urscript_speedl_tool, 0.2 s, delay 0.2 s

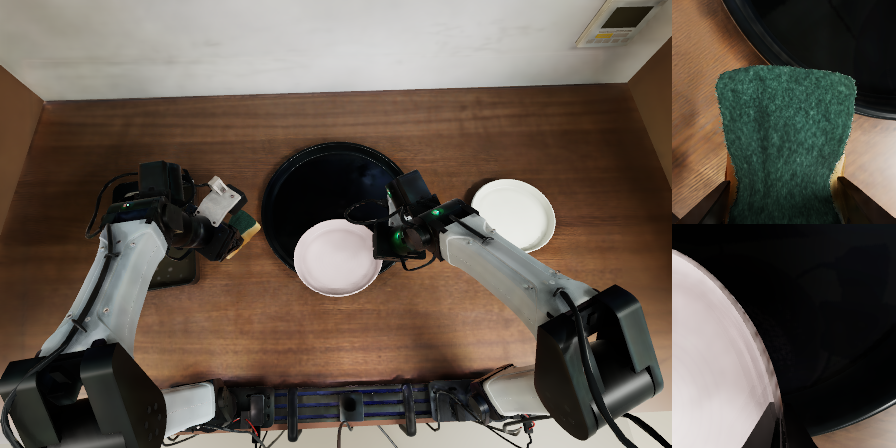R 91 726 225, -33 94 11, 95 32 4, 3. L -215 684 239, 29 92 25, 83 -12 -55, 49. Camera 794, 0 93 36, 100 0 0

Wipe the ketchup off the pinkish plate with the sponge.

speedl(in_tool([0.036, 0.119, -0.067, -0.02, 0.08, 0.01]), a=5) # right
rq_move(255) # right
speedl(in_tool([-0.053, -0.134, -0.040, 0.17, 0.07, -0.28]), a=5) # left
rq_move(139) # left
